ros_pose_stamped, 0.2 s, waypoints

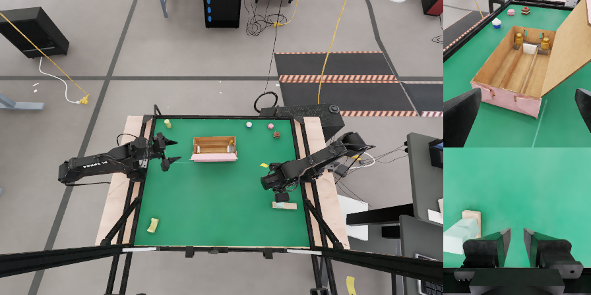R -74 -266 60, -1 0 -100, 100 8 -1, 19. L 79 225 154, 29 -86 -42, -95 -32 0, 79. Camera -302 -5 1027, 41 1 -91, 1 -100 -1
right_pose: {position: {x: -0.0739, y: -0.2656, z: 0.0600}, orientation: {x: -0.679, y: -0.734, z: 0.002, w: 0.004}}
right_gripper: {position: 0.0188}
left_pose: {position: {x: 0.0789, y: 0.2248, z: 0.1538}, orientation: {x: 0.683, y: -0.491, z: 0.440, w: 0.314}}
left_gripper: {position: 0.0786}

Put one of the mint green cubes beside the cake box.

right_pose: {position: {x: -0.0943, y: -0.2703, z: 0.0676}, orientation: {x: -0.680, y: -0.733, z: 0.003, w: 0.001}}
right_gripper: {position: 0.0269}
left_pose: {position: {x: 0.0786, y: 0.2248, z: 0.1535}, orientation: {x: 0.684, y: -0.488, z: 0.442, w: 0.314}}
left_gripper: {position: 0.0788}
